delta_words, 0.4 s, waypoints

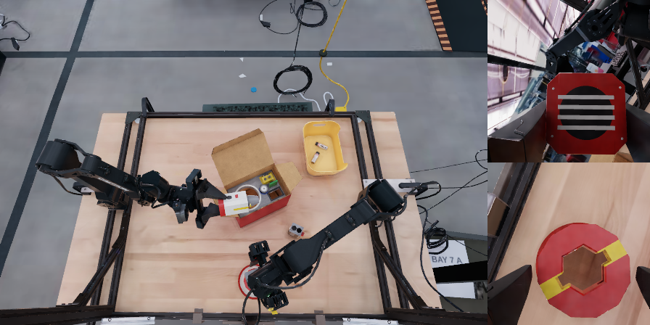R 26 949 40, -40 91 -14, -32 0 95, 79. L -67 767 219, 94 -22 -25, 7 86 -51, 48. Camera 1032, -1 91 41, 100 2 0

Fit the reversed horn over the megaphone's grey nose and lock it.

R left 4 down 10 near 2 tipaway 0 open 1 L right 0 close 43
